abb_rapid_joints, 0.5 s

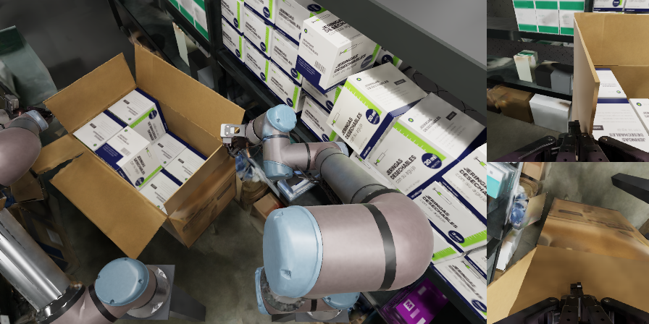R joints 94 -90 130 -148 -61 -54, 453 20 156, 25 51 -82, -90 45 0, 1. L joints 131 -40 74 -139 -144 -108, 644 736 100, 65 -50 -57, -61 -79 0, 0. Camera -114 -37 990, 52 1 -85, 1 -100 0
T_ROB_R: MoveAbsJ [93.8,-90.0,129.5,-148.2,-60.7,-54.0], vmax, fine, tool0;
T_ROB_R: g_MoveTo 0.6;
T_ROB_L: MoveAbsJ [131.3,-40.3,73.8,-138.5,-144.1,-107.9], vmax, fine, tool0;
T_ROB_L: g_MoveTo 0.2;

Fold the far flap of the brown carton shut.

T_ROB_R: MoveAbsJ [98.5,-84.1,125.3,-153.8,-63.3,-46.5], vmax, fine, tool0;
T_ROB_R: g_MoveTo 0.0;
T_ROB_L: MoveAbsJ [130.8,-43.8,80.4,-142.4,-144.1,-108.6], vmax, fine, tool0;
T_ROB_L: g_MoveTo 0.1;
